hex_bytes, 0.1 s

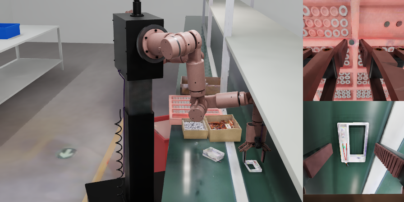R 467 826 1449, 0 100 0, -100 0 -5, 78. L 274 788 2007, 0 100 0, -100 0 4, 23. Base. Camera 849, 0 34 94, 100 0 0

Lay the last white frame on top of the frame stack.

8007FD8088008008000817FD7FD811800800800B39800800800
